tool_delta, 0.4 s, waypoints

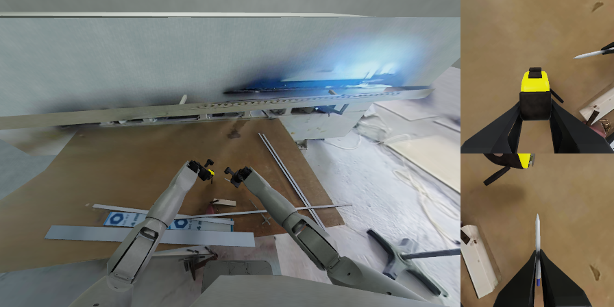R 17 849 461, -41 89 22, 50 1 87, 7. L -165 812 492, 27 92 29, 74 0 -68, 38. Base. Camera 912, 0 76 65, 100 0 0

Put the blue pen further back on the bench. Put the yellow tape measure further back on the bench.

R550489562497499506493 L454437514507499484491 B500500500
